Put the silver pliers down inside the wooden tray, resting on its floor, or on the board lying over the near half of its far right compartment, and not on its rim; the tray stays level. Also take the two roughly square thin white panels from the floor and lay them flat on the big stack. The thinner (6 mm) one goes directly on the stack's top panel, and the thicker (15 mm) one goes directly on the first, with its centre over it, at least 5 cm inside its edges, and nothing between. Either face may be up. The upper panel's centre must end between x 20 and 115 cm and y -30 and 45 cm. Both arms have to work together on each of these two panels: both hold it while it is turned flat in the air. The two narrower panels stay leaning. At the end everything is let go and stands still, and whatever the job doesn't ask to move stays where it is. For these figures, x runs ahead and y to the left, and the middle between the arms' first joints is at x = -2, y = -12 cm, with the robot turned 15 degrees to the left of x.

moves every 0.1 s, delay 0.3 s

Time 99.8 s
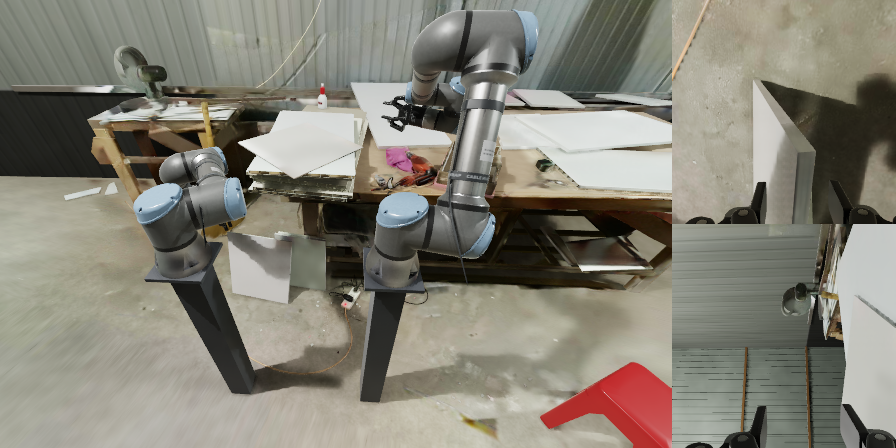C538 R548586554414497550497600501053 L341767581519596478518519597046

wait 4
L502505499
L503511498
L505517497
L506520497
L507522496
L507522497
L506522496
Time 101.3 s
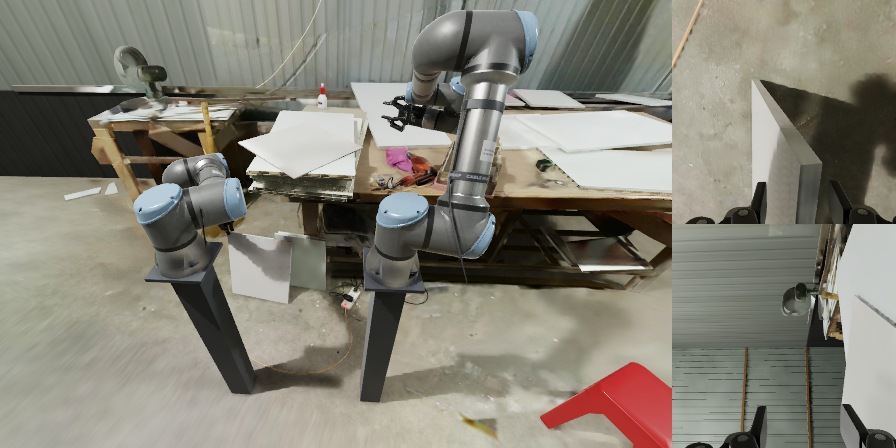C538 R548586554414497550497600501053 L343775579519596478518519596045

L506522496
L506522496500500500494
L506522496500500500494
L505519497500500500494
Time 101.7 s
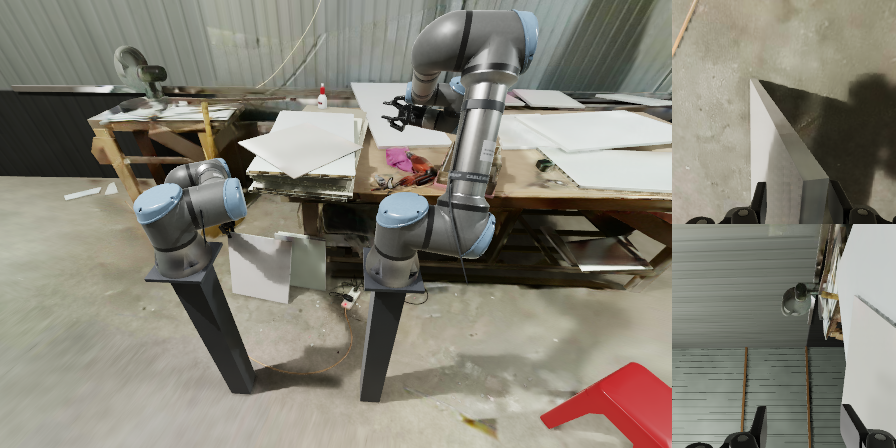C538 R548586554414497550497600501053 L344780578519596478518519596045

L503511492500499497485
L501503488499499495490
L499497483499498492491
L497493480498498490491
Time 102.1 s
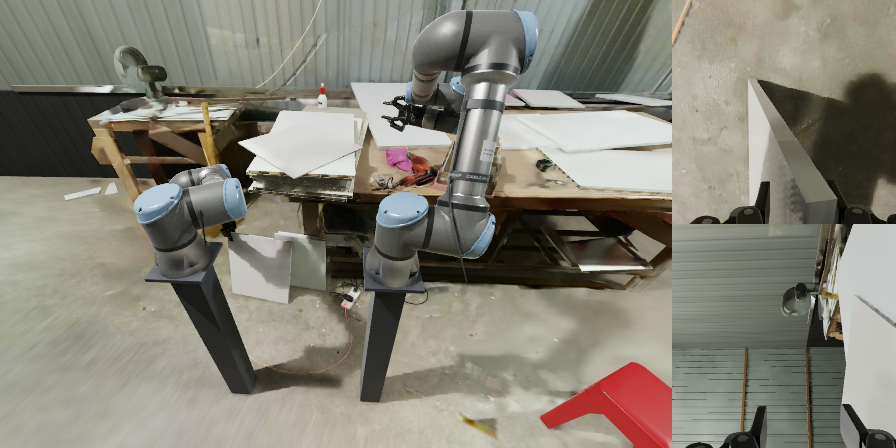C538 R548586554414497550497600501053 L345785577519596478518519596040

L495489482498498490500
L495489481498499490500
L495489481498499490500
L495489482499499490500
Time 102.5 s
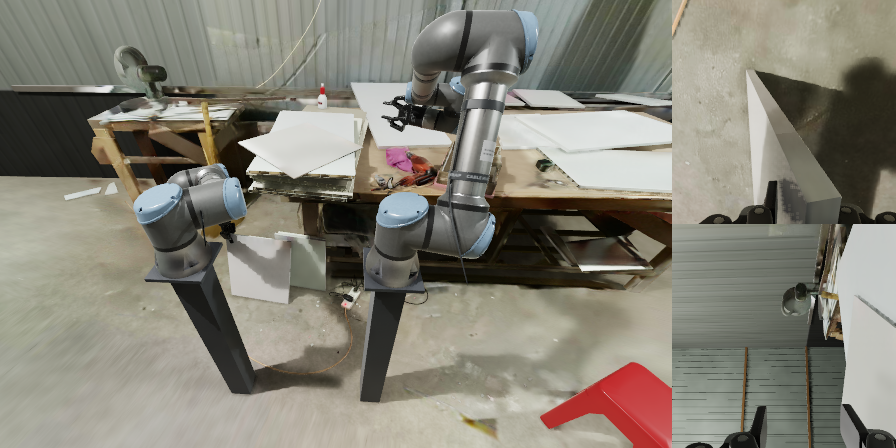C538 R548586554414497550497600501053 L345786573525594477518519596030

L496490483499499490500
L496491485499499491500
L496491486499500492500
L496492489499500493500
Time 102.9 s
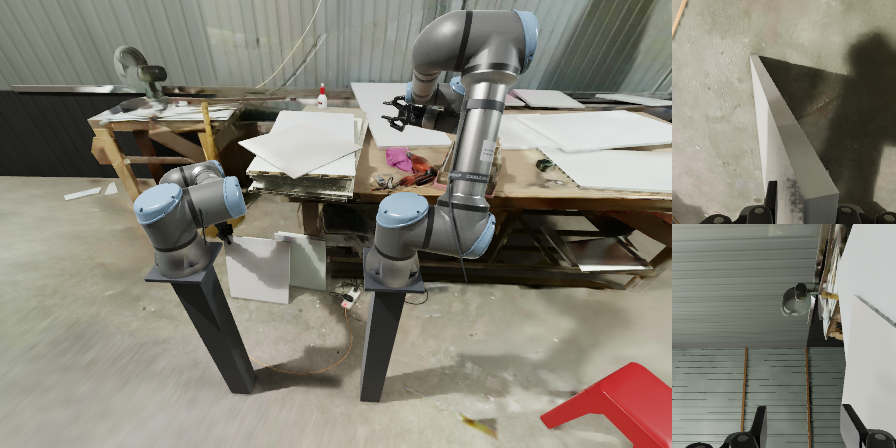C538 R548586554414497550497600501053 L344784568533591475519520596030

L497493490499500494492
L497494491499500494492
L497494492500500495492
L497495492500500495490
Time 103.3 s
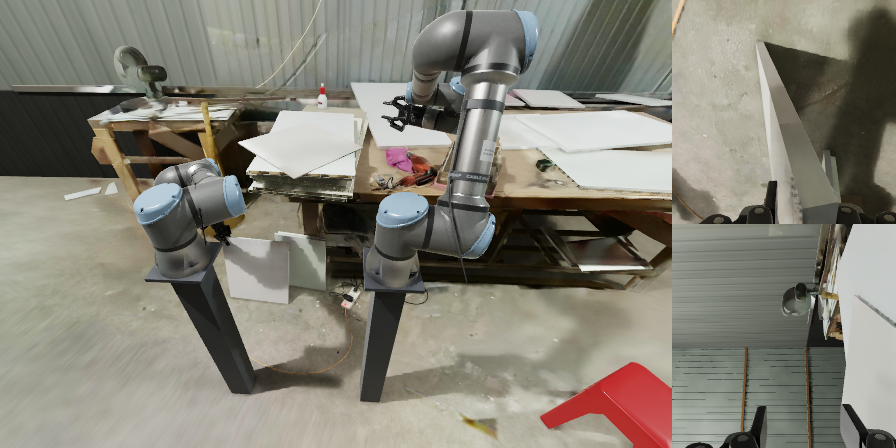C538 R548586554414497550497600501053 L343782564539588474520519596030

L497495493500500496500
L497495494500500496500
L497495494500500496500
L497495495500501497500
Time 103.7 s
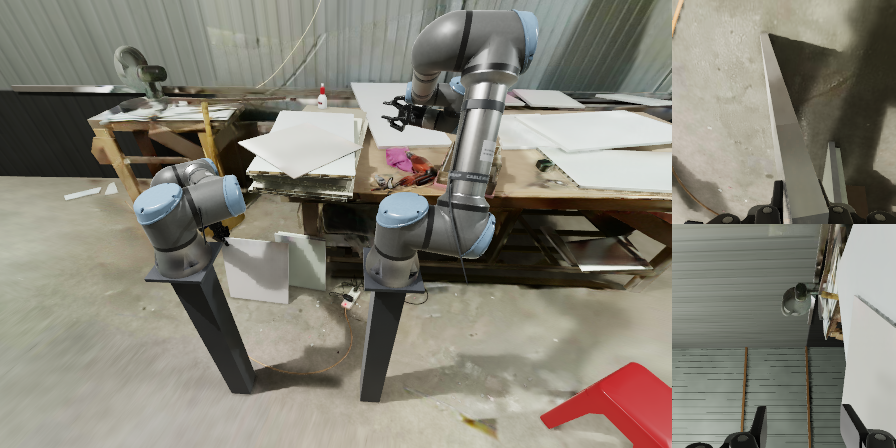C538 R548586554414497550497600501053 L343782562544586473521519596022

L497496496500501497500
L498496496
L498496497500500498500
L498496498
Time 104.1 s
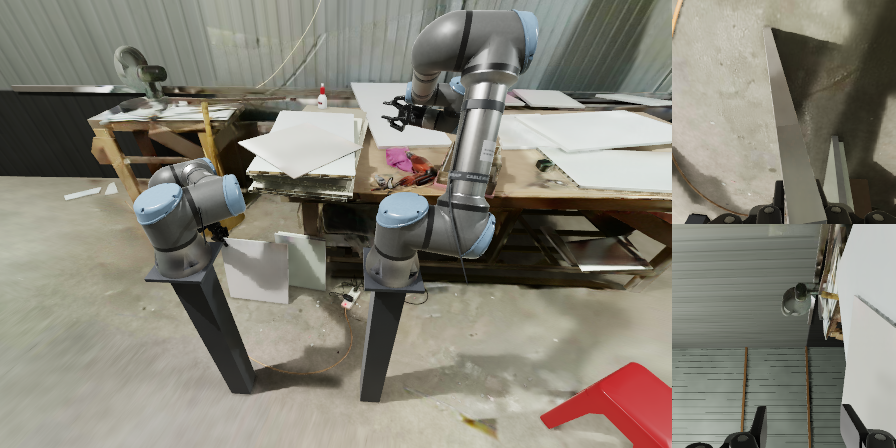C538 R548586554414497550497600501053 L342781560546585473522519596021

L498496498500500498500
L498496498
L498496498500500498500
L498496498
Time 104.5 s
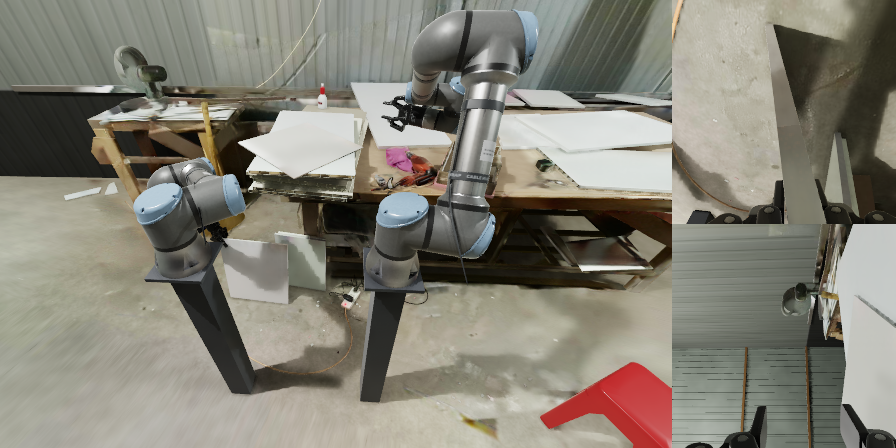C538 R548586554414497550497600501053 L342781559547584473522519596021

L498496498500500498500
L498496498
L498496498500500498500
L498496498500500498500
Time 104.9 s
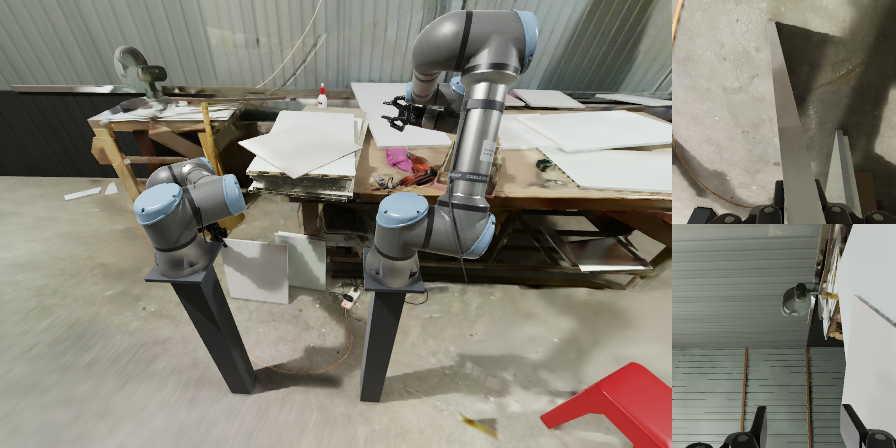C538 R548586554414497550497600501053 L342780558549583472523519596021

L498497499
L498497500500500498479
L498497501500500499479
L498498501500500499479
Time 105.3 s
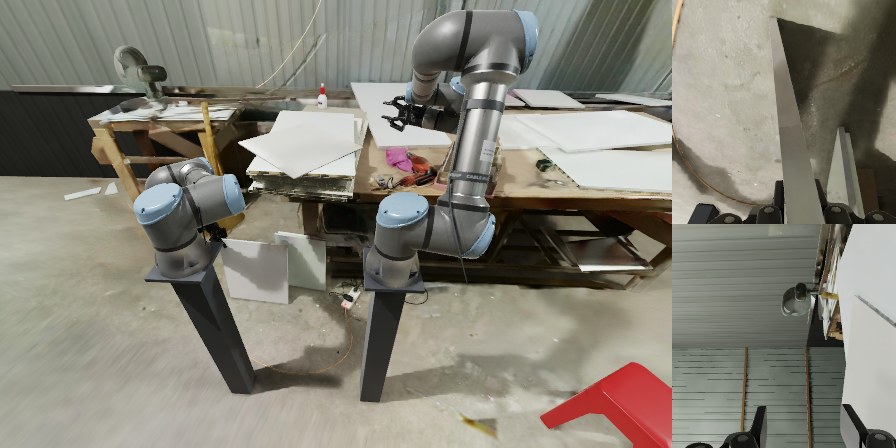C538 R548586554414497550497600501053 L342780557550582472523519596021

hold
L500500500500500500481
L500500501500500500481
L500500501500500500481
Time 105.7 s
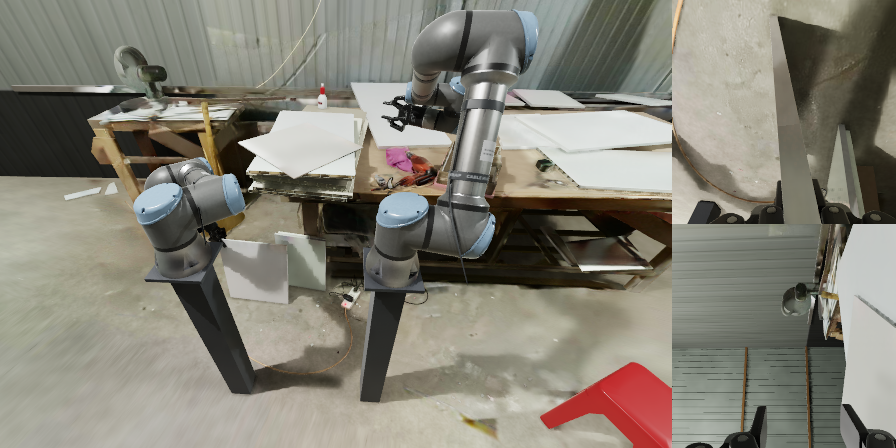C538 R548586554414497550497600501053 L341779557551581472523519595018

hold
hold
hold
hold
hold
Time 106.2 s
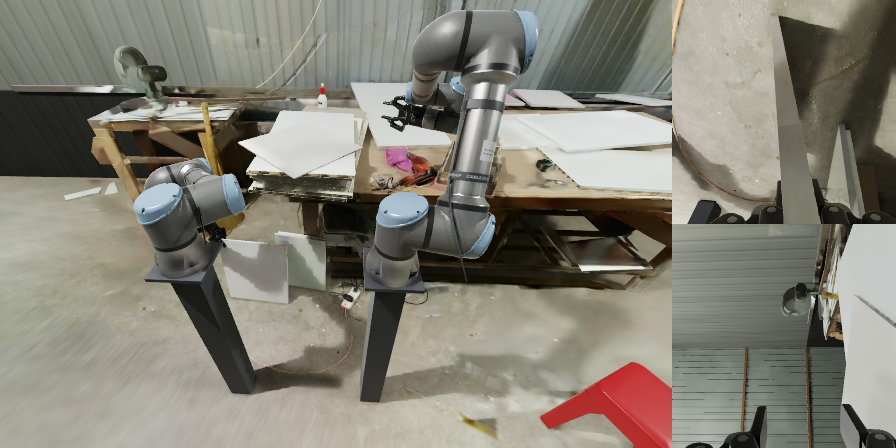C538 R548586554414497550497600501053 L341779557551581472523519595018

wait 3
L501500500496496502490
L501500500492491503490
L502495498493492504490
L504491497496494504490
L506483495500497505490
L507476495503500506490
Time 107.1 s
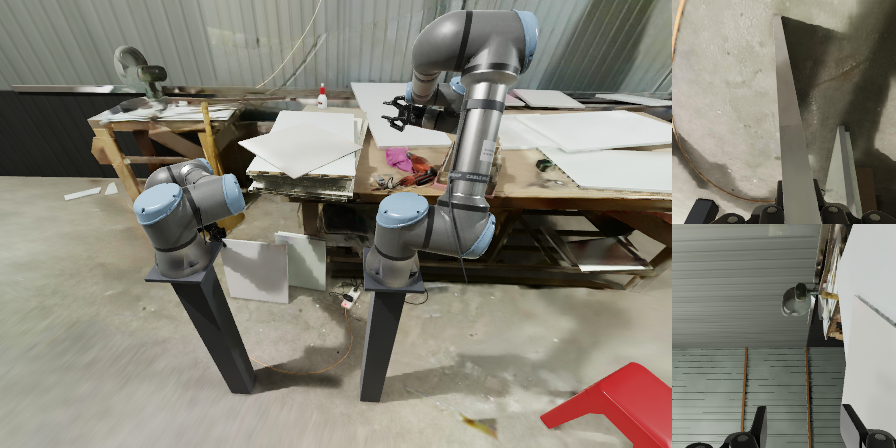C538 R548586554414497550497600501053 L341779557551581471519522596017

L509468495505502508490
L510463494506503510490
L512458492507504511490
L513455491507504512490
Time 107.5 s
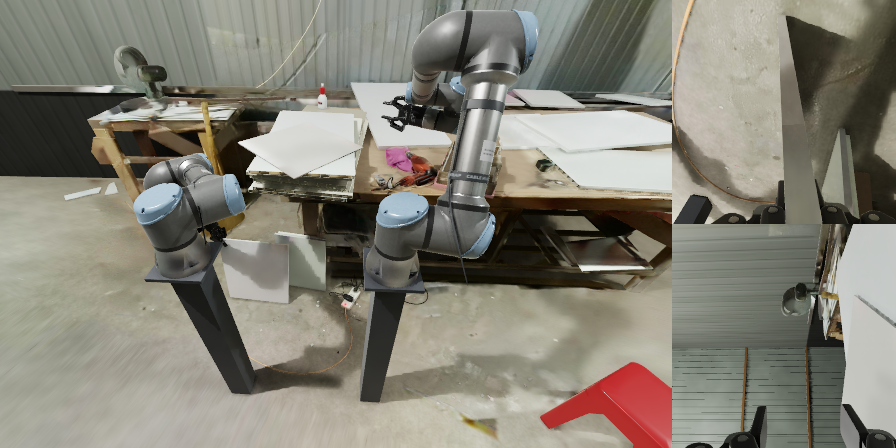C538 R548586554414497550497600501053 L343776556548583472516523596017

L513452491508505513490
L513451490508504513490
L512450490507504514490
L512450490507504514490
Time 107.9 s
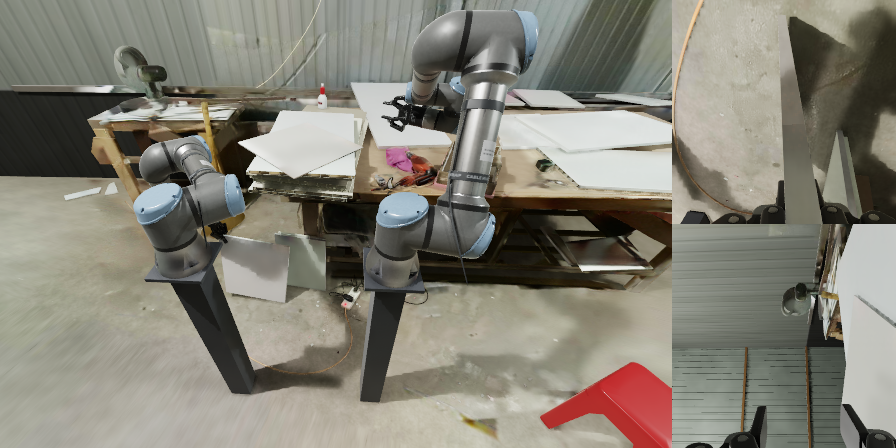C538 R548586554414497550497600501053 L345768554541588475517519597017

L511449489507503514490
L511449489507503513490
L510448488507503513490
L510447488506502513490
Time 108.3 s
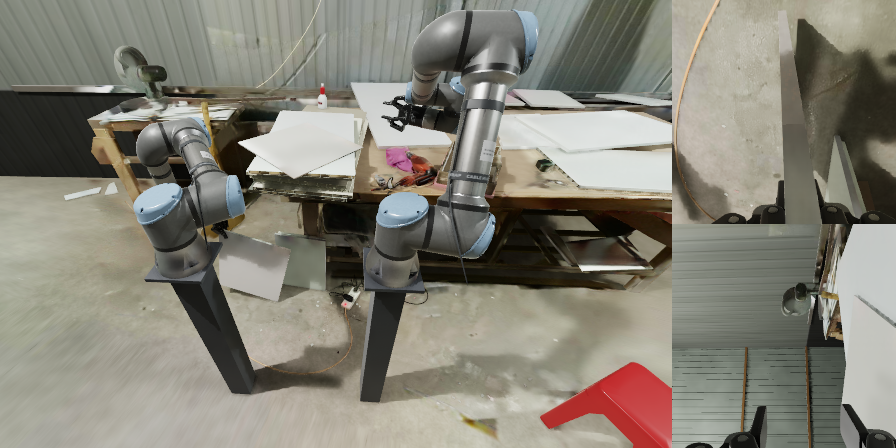C538 R548586554414497550497600501053 L349757552530593480519515597017

L510444487506502513490
L510441486506501513490
L509435484506500513490
L508431482506500512490
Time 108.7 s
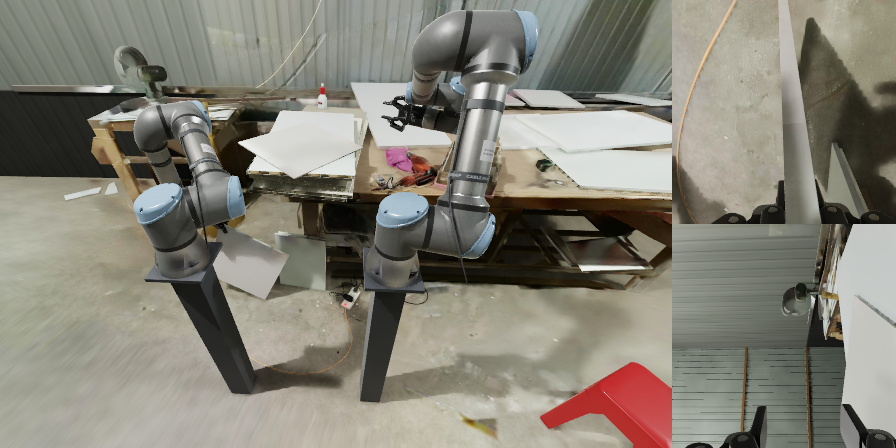C538 R548586554414497550497600501053 L352743549518597486520511597017

L507426479505499511490
L507422476505498510490
L506417471504497509490
L505412468504497508490
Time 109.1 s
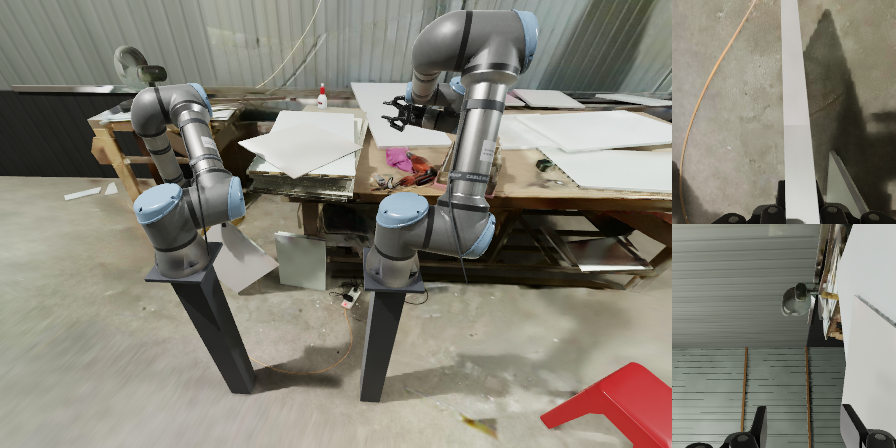C538 R548586554414497550497600501053 L354730545509599490519508598017

L503432474503497506490
L502430471502497504490
L502429467502497503490
L502422461501497502490
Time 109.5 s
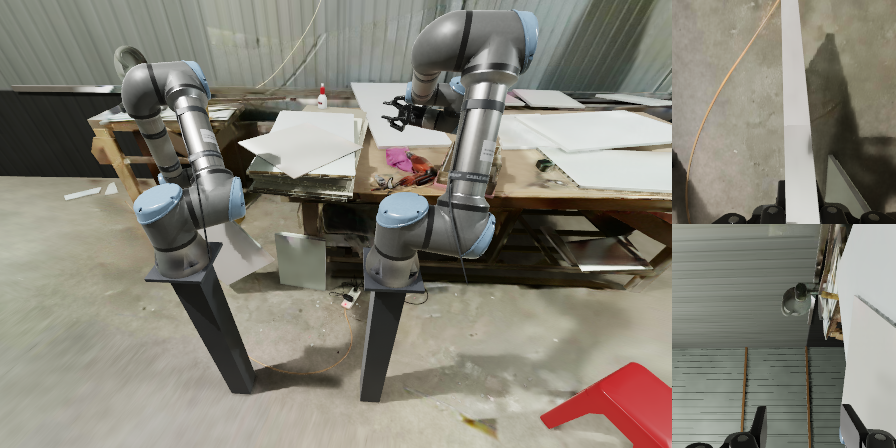C538 R548586554414497550497600501053 L355709538501600494516506598017

L501438467500497502490
L501435464500497501490
L501433461500497501490
L502425456499497501490
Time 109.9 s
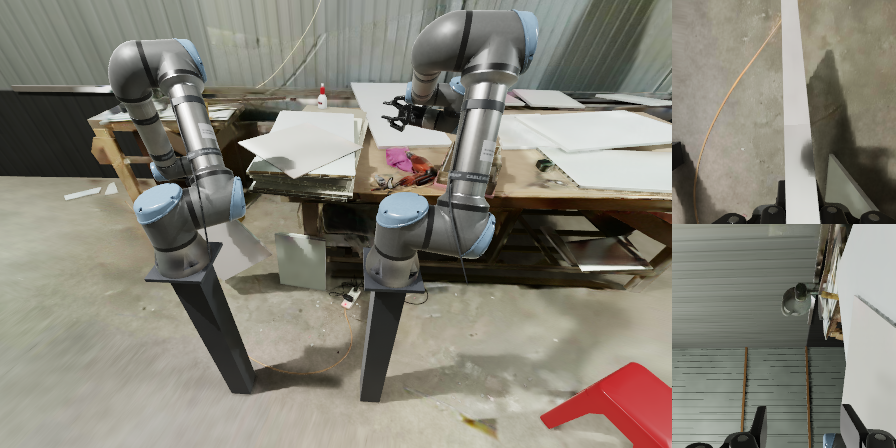C538 R548586554414497550497600501053 L356694532499600496514505599017

L503419452499496501490
L503437461
L503435459499497500490
L504433458499497500490
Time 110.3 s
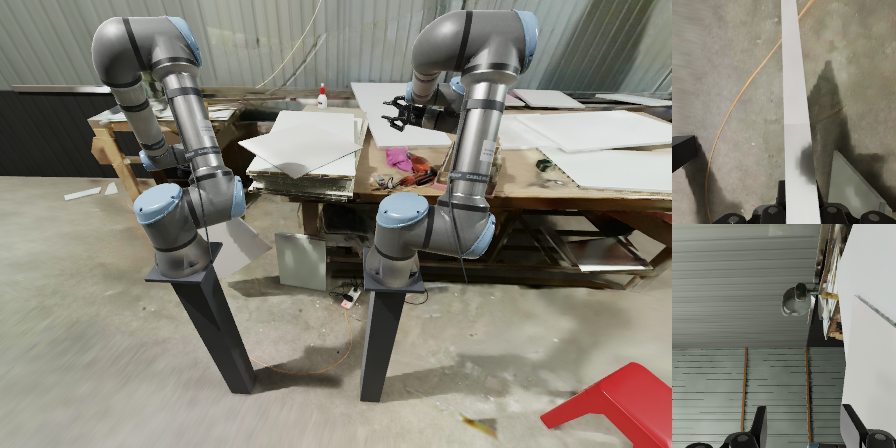C538 R548586554414497550497600501053 L356678523498600495512505599017

L505426454499497500490
L507420451499496500490
L506437461499497500490
L507435461499496500490
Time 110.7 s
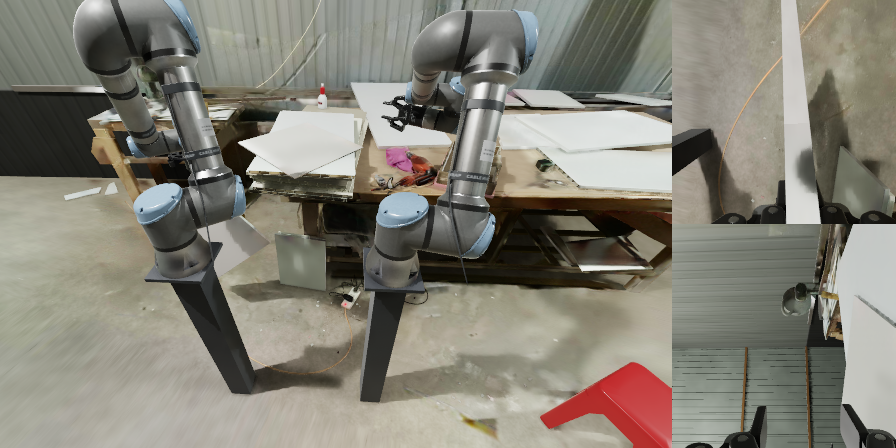C538 R548586554414497550497600501053 L357662514498600495509505599017

L509433461499496500490
L510425458499495500490
L512418456499494500490
L510436465499495500490
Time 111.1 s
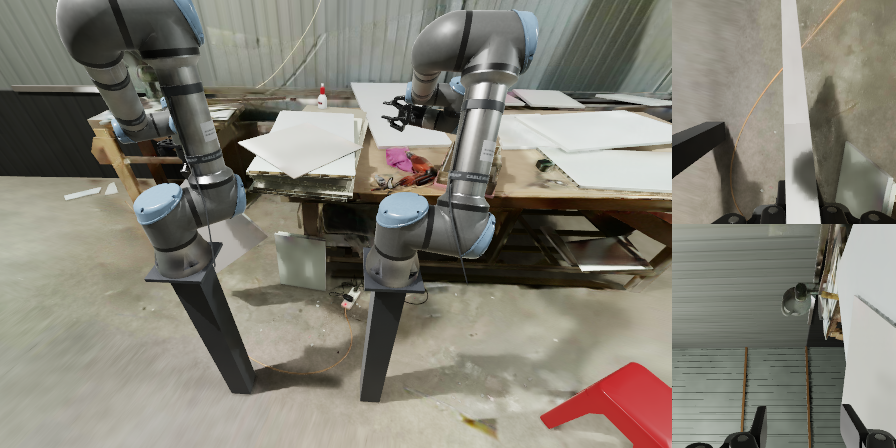C538 R548586554414497550497600501053 L358643503499600494506506600017

L511433465499495501490
L512430465499495501490
L514422463499494501490
L512437471499495501490
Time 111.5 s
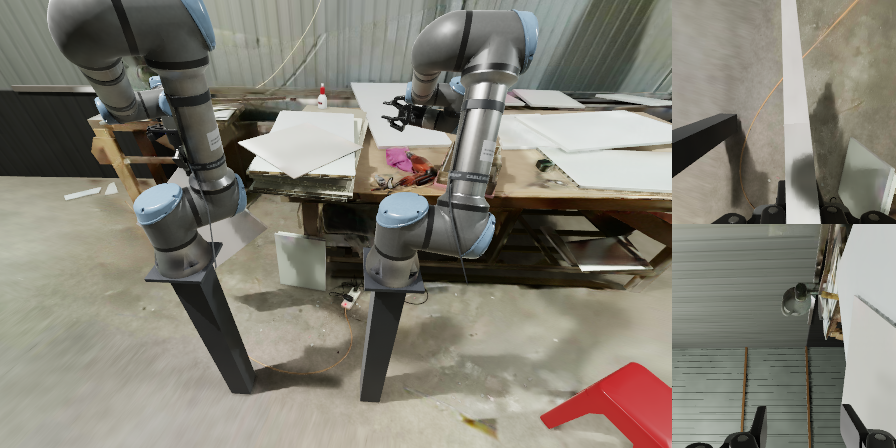C538 R548586554414497550497600501053 L361627494499600493502507600017

L514433471499494500490
L516430471500493500490
L519421470500492500490
L523414469500490501490
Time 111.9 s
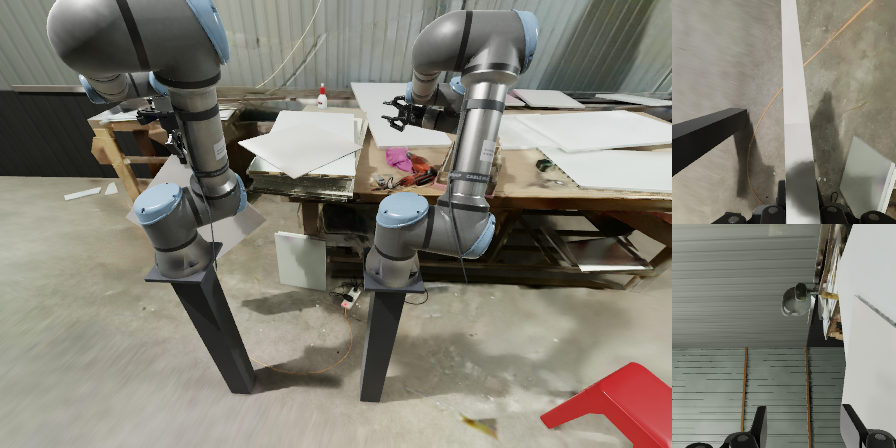C538 R548586554414497550497600501053 L364609486499600492498508600017

L519432476500492501490
L521430477500491501490
L523428478500491501490
L527420480500489500490
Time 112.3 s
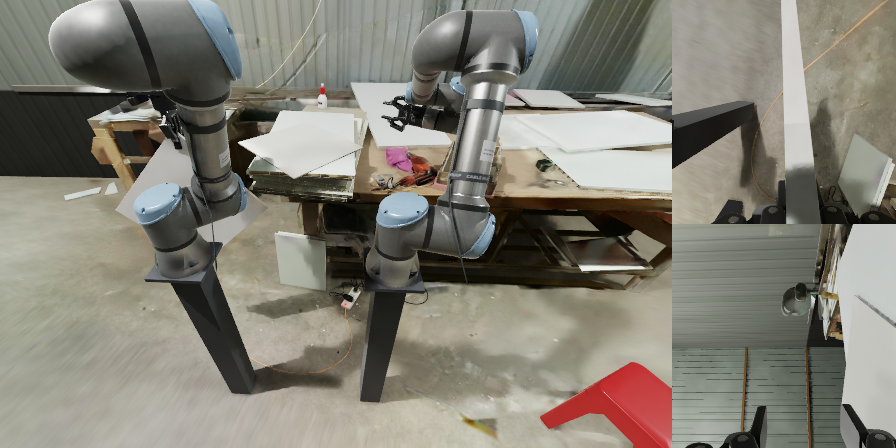C538 R548586554414497550497600501053 L368591479499600492491508599017

L531414480501488500490
L526432485501490500490
L528431487501489500490
L531429489501488500490
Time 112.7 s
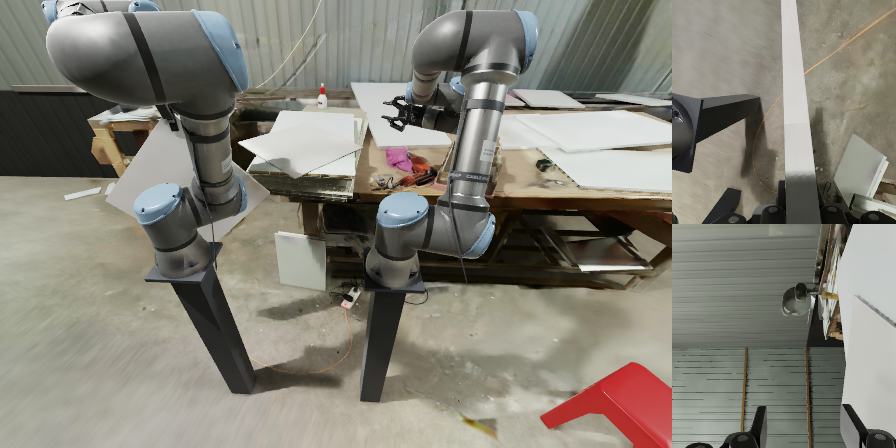C538 R548586554414497550497600501053 L374573475499600492483508598017

L535422491502486501490
L540415493502484501490
L532434495502487500490
L534433497502486500490
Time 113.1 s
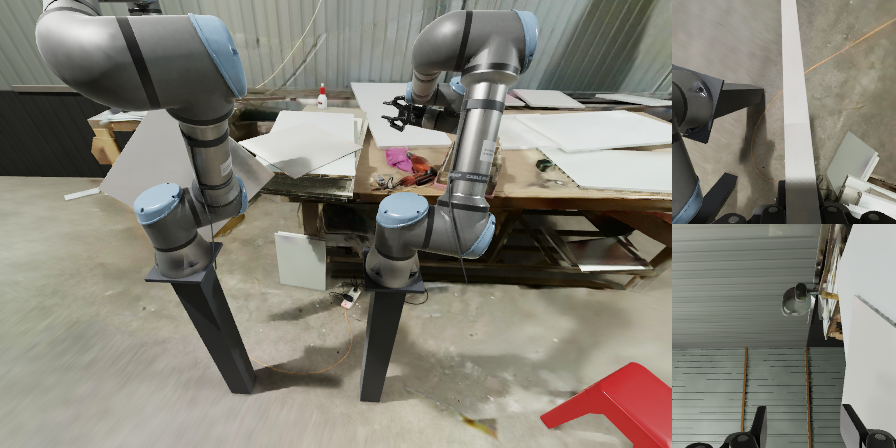C538 R548586554414497550497600501053 L381556472500600493474506596017

L536431499502485500490
L541425502502483500490
L546419504503481501490
L536437504502485501490
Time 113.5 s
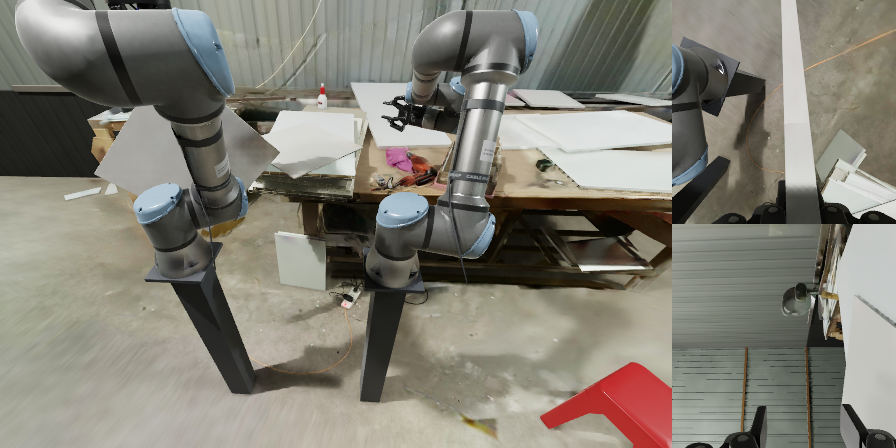C538 R548586554414497550497600501053 L389539471500600495462504592017

L535442505502486501490
L533447506502486501490
L530452506502487501490
L528456506502488500490
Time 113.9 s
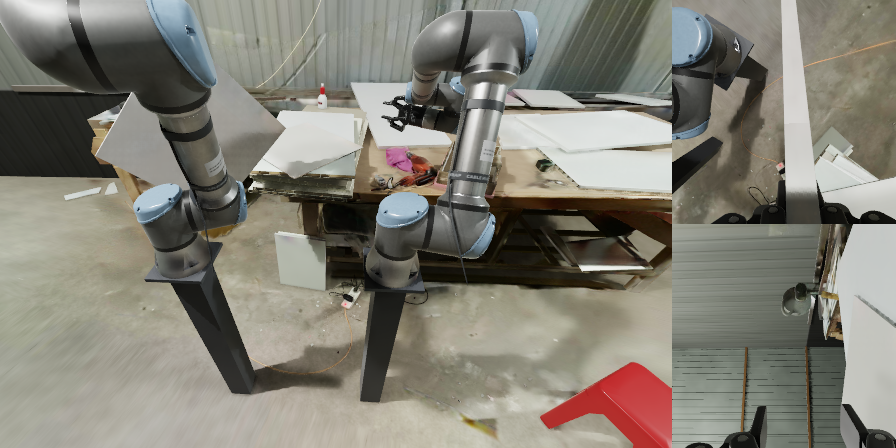C538 R548586554414497550497600501053 L399521472500600498450502586017

L520469504502491500490
L513480502501494500490
L507489501501497500490
L504495500
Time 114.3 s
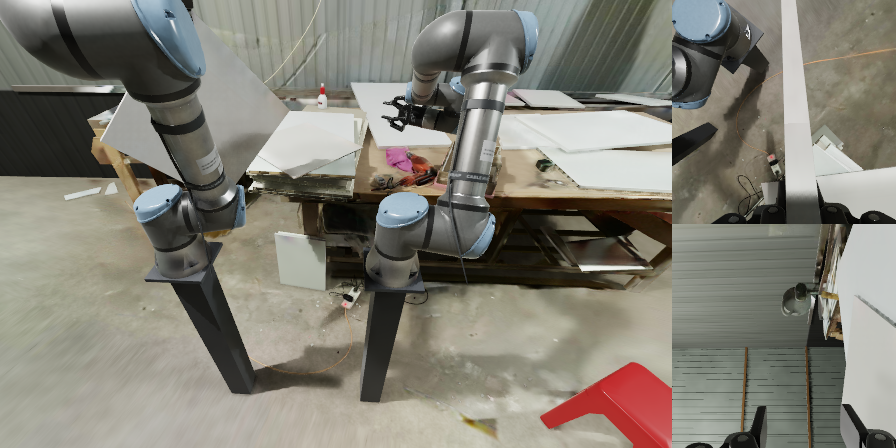C538 R548586554414497550497600501053 L406510474500600499441501581017

L502498499
hold
hold
hold
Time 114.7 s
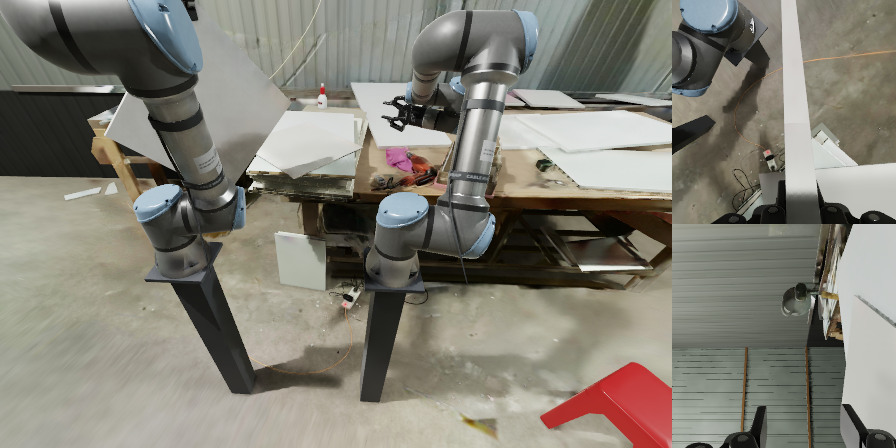C538 R548586554414497550497600501053 L408508474500600500439500579017

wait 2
R492500498500498500500
R470502492498495502500
R437505481496490504500
R399508463493484506500
R365511441489478508500
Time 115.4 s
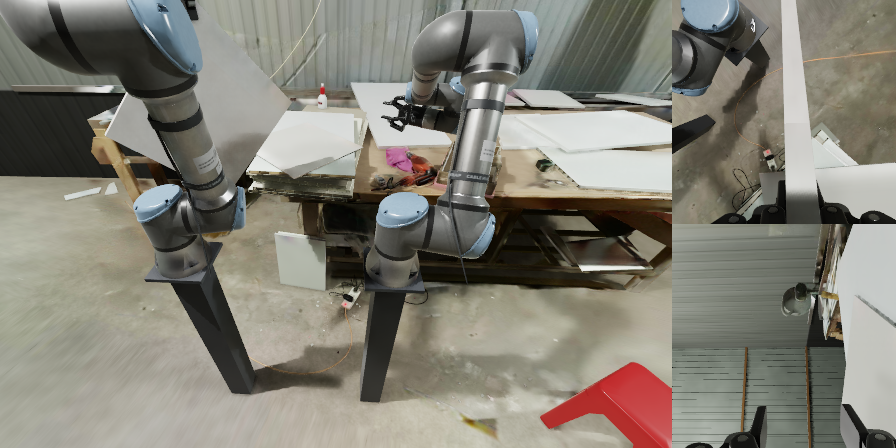C538 R547586554413497550497600501053 L408507474500600500439500579017

R386509447491481507500
R371511425488477508500
R406508440491483506500
R389510414488478507500
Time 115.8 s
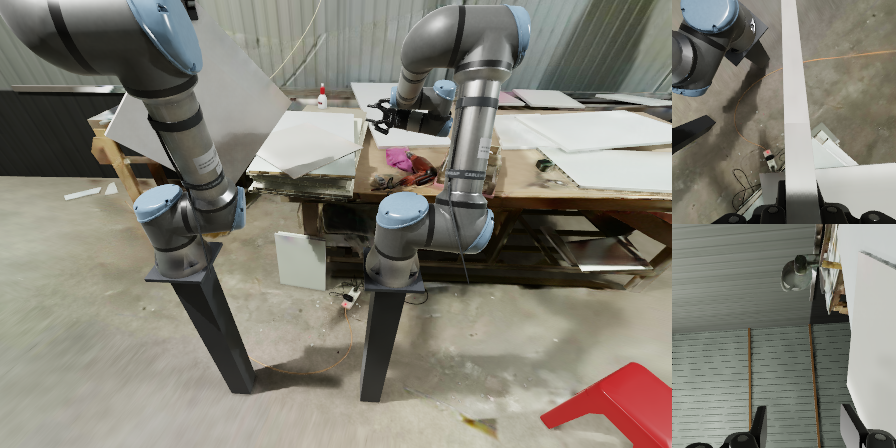C538 R526588547408495540493600495053 L408508474500600500439500579017

R417507431491483505500
R401509402488477506500
R427507421490482504500
R416508392487476505500
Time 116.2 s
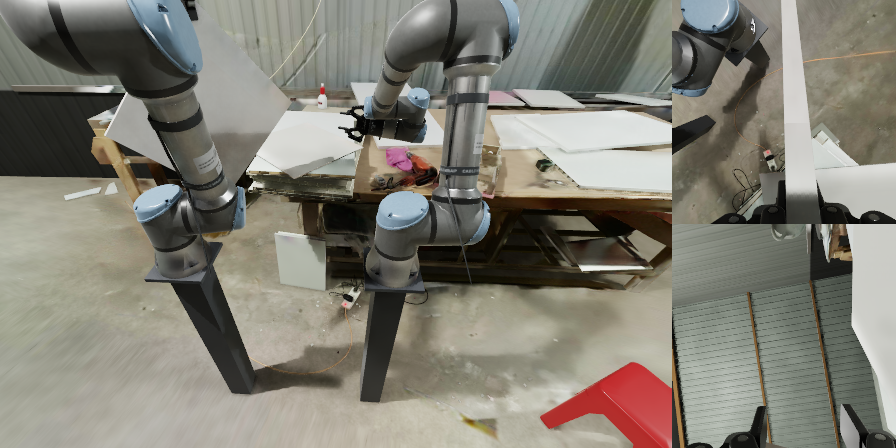C538 R496590529403492522488598484053 L408508474500600500439500579017

R439506414490482504500
R434507387487477504500
R437507367485473504500
R452505389488478503500
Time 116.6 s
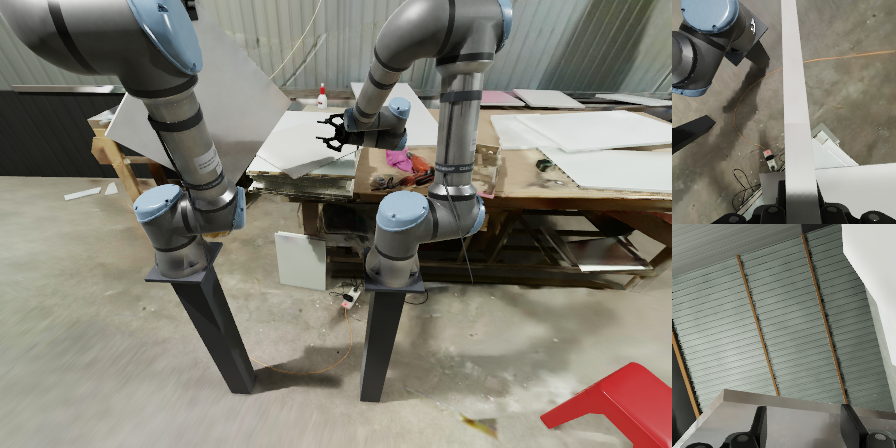C538 R475592507401489506488595472053 L408508474500600500439500579017

R459505379486476503500
R471505382487477502500
R480504389487478502500
R488503410490482501500
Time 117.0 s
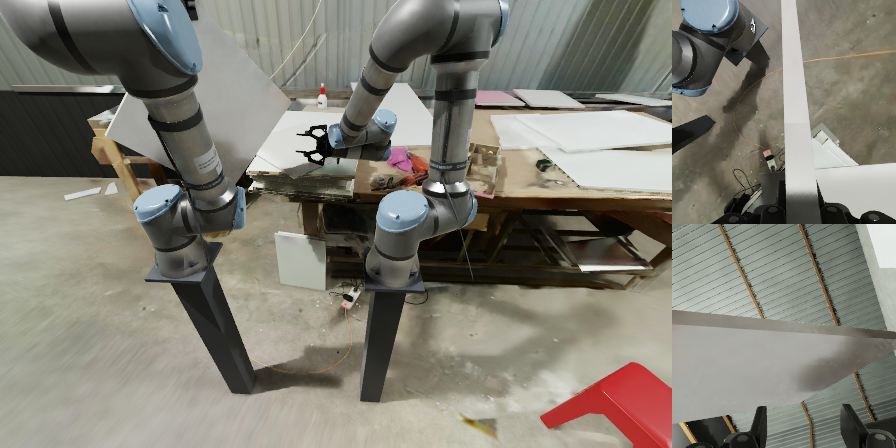C538 R462594483401486490491592462053 L408508474500600500439500579017

R494502438493488501500
R498501463496492500500
R499500481498496500500
R500500491
